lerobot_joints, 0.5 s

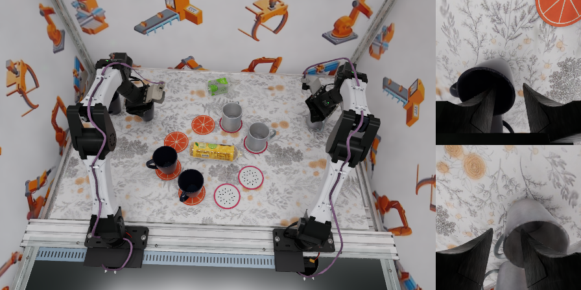R joints -15 133 119 -66 -23 -63, 470 -405 80, 26 33 -91, 76 -65 -2, 41. L joints 2 128 117 -72 25 92, 466 276 93, 9 -42 -90, -99 2 -11, 42. Camera -168 -2 953, 49 -2 -87, 2 -100 3
{"right_j1.pos": -15.2, "right_j2.pos": 133.2, "right_j3.pos": 119.3, "right_j4.pos": -66.3, "right_j5.pos": -23.5, "right_j6.pos": -63.3, "right_grip.pos": 44, "left_j1.pos": 1.8, "left_j2.pos": 128.2, "left_j3.pos": 116.9, "left_j4.pos": -72.1, "left_j5.pos": 24.8, "left_j6.pos": 92.3, "left_grip.pos": 44}

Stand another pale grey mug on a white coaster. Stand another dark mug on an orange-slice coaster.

{"right_j1.pos": -15.2, "right_j2.pos": 134.7, "right_j3.pos": 119.2, "right_j4.pos": -65.8, "right_j5.pos": -23.1, "right_j6.pos": -62.8, "right_grip.pos": 16, "left_j1.pos": 1.7, "left_j2.pos": 130.0, "left_j3.pos": 116.1, "left_j4.pos": -71.7, "left_j5.pos": 23.9, "left_j6.pos": 92.3, "left_grip.pos": 16}
